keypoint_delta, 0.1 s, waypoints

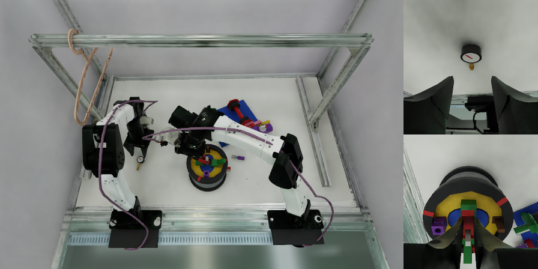R -59 795 375, -35 94 2, 9 1 100, 15. L -308 907 445, -5 99 -11, 98 3 -20, 51. Camera 969, -3 86 51, 100 4 0

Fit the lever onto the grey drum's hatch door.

R487500501511504517509504487 L500500500504501499495500501
